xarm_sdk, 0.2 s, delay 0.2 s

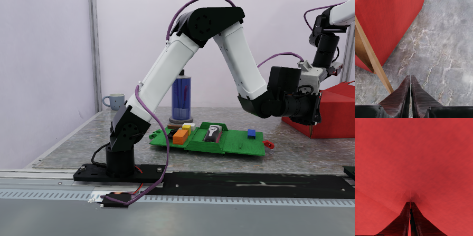R 416 -274 139, 17 9 -98, -75 -64 -19, 0. L 226 -230 91, 52 -85 -12, -85 -52 -1, 0. Camera -551 157 300, 96 4 -26, 4 -100 0
right.set_servo_cartesian([415.9, -274.4, 138.6, -168.8, -2.3, -50.1])
right.set_gripper_position(0)
left.set_servo_cartesian([226.0, -230.2, 91.4, -176.6, -83.3, -61.7])
left.set_gripper_position(0)

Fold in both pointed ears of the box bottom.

right.set_servo_cartesian([420.9, -297.3, 127.6, -172.0, -6.2, -50.9])
left.set_servo_cartesian([240.3, -214.5, 90.7, -175.6, -83.1, -63.6])
